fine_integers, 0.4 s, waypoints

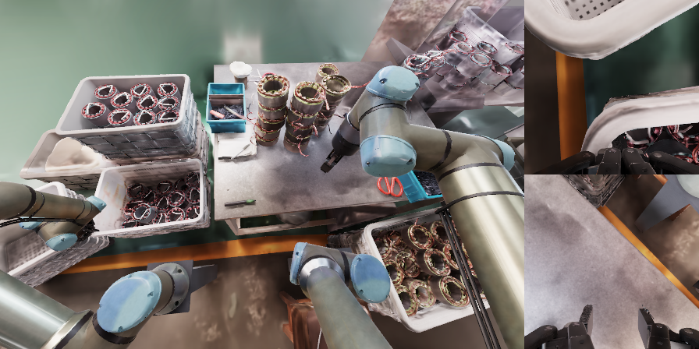R 341 -266 984, 0 -1 -100, -71 70 -1, 48. L 268 860 444, 1 1 -100, 100 -1 1, 0. Camera 73 7 1496, 42 -8 -90, -7 -100 5
34069,-26599,98359,-12110,28965,-122,4766,26836,85954,44417,-22289,-22107,-192,0

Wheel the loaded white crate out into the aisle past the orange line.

34051,-26619,98344,-12114,28970,-124,4854,24973,85188,44227,-22133,-22168,-87,0
